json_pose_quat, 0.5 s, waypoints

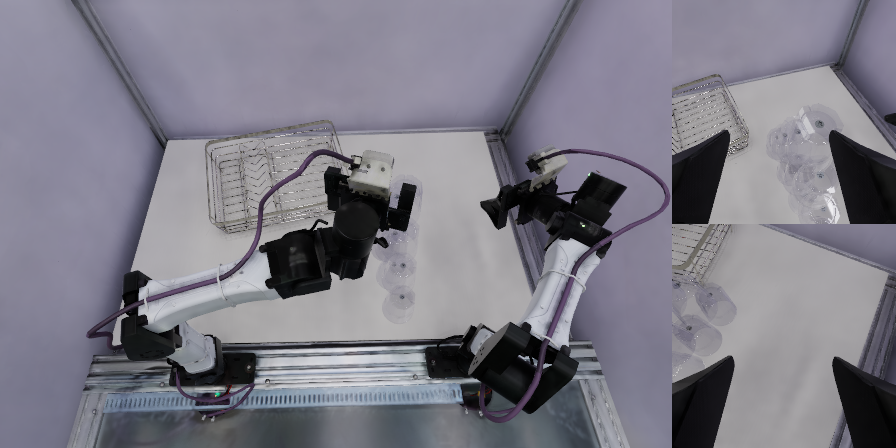R 298 -365 279, 85 41 -34, 43 -90 0, 90. L 233 -75 420, 94 -33 -6, -33 -94 2, 89. Camera -156 -6 947, 51 1 -86, -3 -100 -2
{"right": {"position": [0.298, -0.365, 0.279], "rotation": [0.126, -0.798, -0.183, -0.560], "gripper": 0.090}, "left": {"position": [0.233, -0.075, 0.420], "rotation": [0.119, 0.720, -0.116, 0.673], "gripper": 0.089}}

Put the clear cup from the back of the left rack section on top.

{"left": {"position": [0.217, -0.053, 0.408], "rotation": [0.113, 0.727, -0.118, 0.667]}}
